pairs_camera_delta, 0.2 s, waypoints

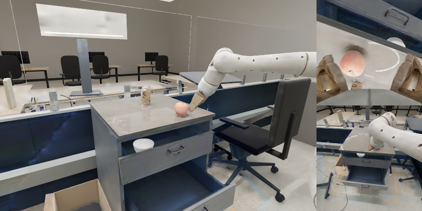R 191 2 910, -31 73 61, -61 34 -72, 117. Camera 350, 1 -96 -28

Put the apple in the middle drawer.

position x=-3 y=-12 z=+11 rotation rx=-1.0 ry=+1.4 rz=+1.0 grip=+1
